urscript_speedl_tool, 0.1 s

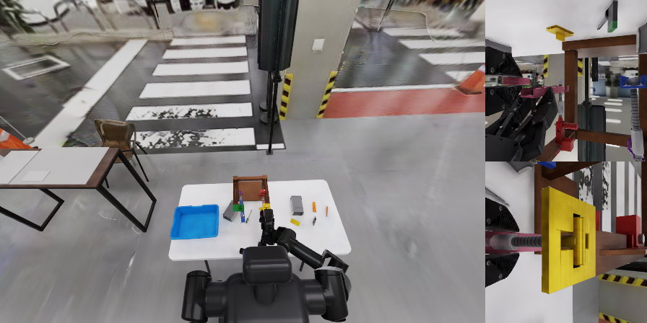R 113 1232 604, -2 53 85, 100 0 2, 26. L 109 1260 512, 23 -1 97, 0 -100 -1, 9. Camera 1376, -2 76 65, 100 3 0

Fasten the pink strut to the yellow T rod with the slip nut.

speedl(in_tool([0.000, 0.000, 0.000, 0.00, 0.00, 0.00]), a=5) # right
rq_move(255) # right
speedl(in_tool([0.010, -0.003, 0.020, 0.00, 0.00, 0.00]), a=5) # left
rq_move(255) # left
